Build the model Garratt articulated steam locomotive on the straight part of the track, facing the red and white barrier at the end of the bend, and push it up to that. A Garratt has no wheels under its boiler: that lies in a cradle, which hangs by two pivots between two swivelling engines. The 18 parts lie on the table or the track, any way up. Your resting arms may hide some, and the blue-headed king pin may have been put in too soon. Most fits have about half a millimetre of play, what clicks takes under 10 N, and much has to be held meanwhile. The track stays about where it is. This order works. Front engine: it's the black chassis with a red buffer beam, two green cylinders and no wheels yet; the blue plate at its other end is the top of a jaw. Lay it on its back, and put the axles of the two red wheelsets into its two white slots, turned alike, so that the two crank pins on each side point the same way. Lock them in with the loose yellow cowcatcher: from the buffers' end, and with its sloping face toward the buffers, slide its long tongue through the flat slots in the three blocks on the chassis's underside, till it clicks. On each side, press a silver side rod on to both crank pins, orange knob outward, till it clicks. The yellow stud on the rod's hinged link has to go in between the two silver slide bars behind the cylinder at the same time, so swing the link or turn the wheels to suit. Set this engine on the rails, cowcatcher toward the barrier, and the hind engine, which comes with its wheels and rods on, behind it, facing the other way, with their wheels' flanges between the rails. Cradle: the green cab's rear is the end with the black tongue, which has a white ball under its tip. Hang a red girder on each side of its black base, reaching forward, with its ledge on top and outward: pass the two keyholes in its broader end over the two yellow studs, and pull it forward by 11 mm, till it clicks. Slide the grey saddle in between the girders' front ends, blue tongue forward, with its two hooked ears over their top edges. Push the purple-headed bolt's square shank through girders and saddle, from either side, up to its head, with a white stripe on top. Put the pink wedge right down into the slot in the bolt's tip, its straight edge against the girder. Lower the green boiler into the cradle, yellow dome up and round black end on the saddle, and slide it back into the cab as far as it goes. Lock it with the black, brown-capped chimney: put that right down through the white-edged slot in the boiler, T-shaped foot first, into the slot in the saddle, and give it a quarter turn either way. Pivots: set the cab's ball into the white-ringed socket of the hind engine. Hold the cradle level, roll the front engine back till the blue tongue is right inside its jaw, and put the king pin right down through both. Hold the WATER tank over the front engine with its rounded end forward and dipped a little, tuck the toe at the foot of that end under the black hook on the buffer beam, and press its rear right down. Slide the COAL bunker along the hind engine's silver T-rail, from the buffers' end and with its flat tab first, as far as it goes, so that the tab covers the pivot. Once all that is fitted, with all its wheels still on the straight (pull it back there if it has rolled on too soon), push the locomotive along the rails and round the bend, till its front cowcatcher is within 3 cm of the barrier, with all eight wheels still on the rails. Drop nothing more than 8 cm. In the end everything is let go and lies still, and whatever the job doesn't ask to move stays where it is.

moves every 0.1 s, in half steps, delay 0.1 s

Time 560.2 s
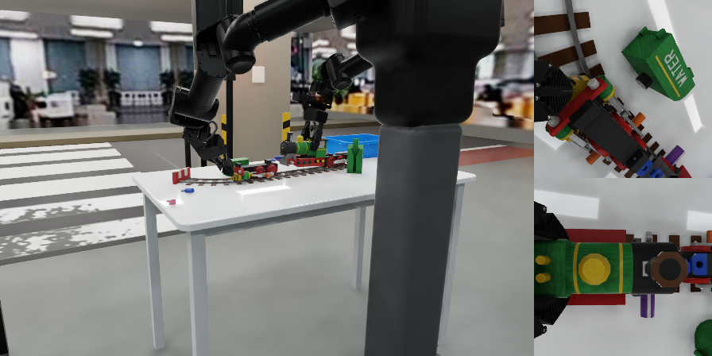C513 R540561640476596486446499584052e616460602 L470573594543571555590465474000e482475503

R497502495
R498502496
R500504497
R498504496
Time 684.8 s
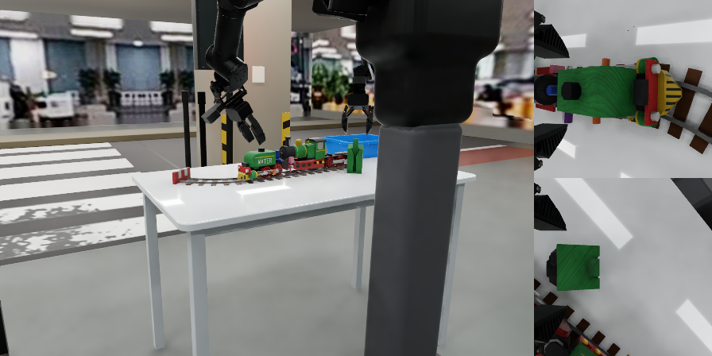C513 R589547638492594468404501526076e649450611 L492550607543586529443500582066e488436530

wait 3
R499526492502500501500
R497546485
R501542480
R497534485
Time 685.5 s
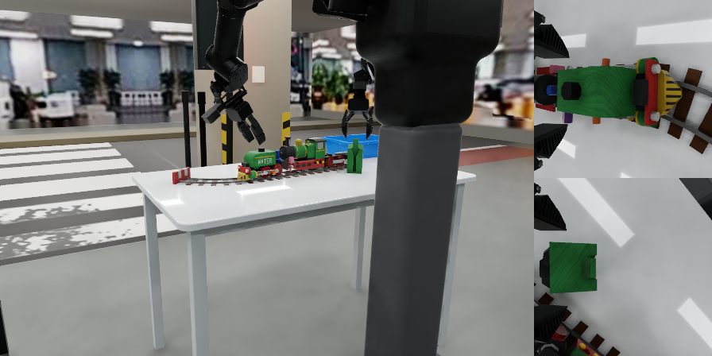C513 R588552636491595469404500526076e649452611 L492550607543586529443500582066e488436530

R496530489
R499524492
R499518494
R498518496
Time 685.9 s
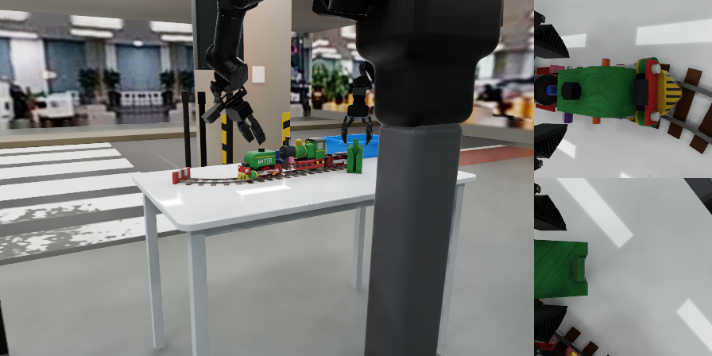C513 R588557634491595469403500526076e647454611 L492550607543586529443500582066e488436530

R499518494
R498512496
R498510496
R498512496
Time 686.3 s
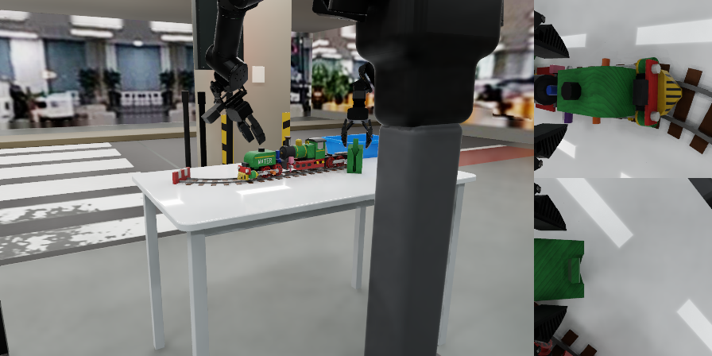C513 R588560633491595469403500526076e646456610 L492550607543586529443500582066e488436530

R498516496
R498512496
R500506497
hold
